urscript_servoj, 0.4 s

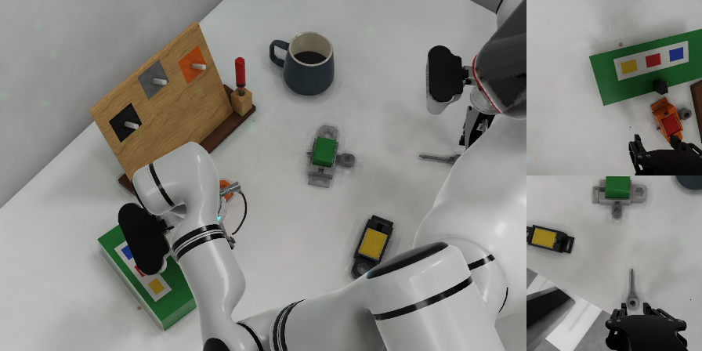R joints 36 72 10 119 39 -59 -123, 142 -238 45, 0 0 -100, 54 -84 -1, 32. L joints -33 -113 -85 -77 -42 86 92, 350 136 56, 6 -34 -94, 91 -38 19, 56. Camera -31 463 1079, 33 -37 -87, -75 -66 0
servoj([0.6274, 1.2607, 0.1795, 2.0856, 0.6744, -1.0242, -2.1398]) # right
rq_move(123) # right
servoj([-0.5832, -1.9644, -1.4917, -1.3434, -0.7382, 1.5066, 1.6033]) # left
rq_move(24) # left

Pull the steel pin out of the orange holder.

rq_move(117) # right
servoj([-0.7365, -1.9439, -1.5083, -1.1428, -0.7445, 1.4799, 1.3931]) # left
rq_move(25) # left
